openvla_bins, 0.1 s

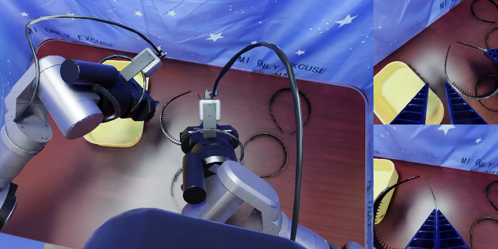R 50 -9 782, -3 -51 86, 100 -4 1, 4. L -81 -63 762, 42 -9 90, 67 71 -24, 31. Camera 878, 0 -32 -95

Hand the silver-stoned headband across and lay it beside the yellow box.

126 127 128 128 128 128 0 130 128 128 128 128 128 78
